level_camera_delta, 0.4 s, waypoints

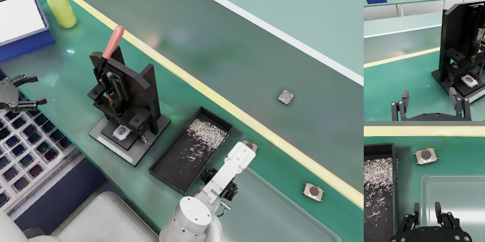R 111 650 165, 42 74 52, 78 0 -62, 27. L -366 533 356, 83 25 50, 52 -1 -86, 71. Camera 697, 0 89 45, 100 0 0

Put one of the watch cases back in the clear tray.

R581484594497475503543
